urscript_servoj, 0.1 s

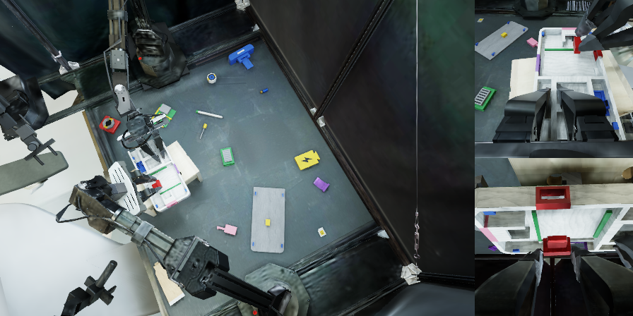R joints 33 36 -39 -31 110 -65, -163 -26 186, 58 2 -82, -5 100 -2, 23. L joints -29 -7 38 72 27 -91, -123 54 161, 5 -82 -58, -100 -6 0, 7. Camera -40 -298 1037, 13 27 -95, 90 -44 0
servoj([0.5819, 0.6316, -0.6819, -0.5486, 1.9149, -1.1348]) # right
rq_move(156) # right
servoj([-0.5107, -0.1182, 0.6676, 1.2638, 0.4792, -1.5893]) # left
rq_move(225) # left

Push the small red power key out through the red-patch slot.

servoj([0.5993, 0.6234, -0.6745, -0.5380, 1.9056, -1.1204]) # right
rq_move(255) # right
rq_move(255) # left
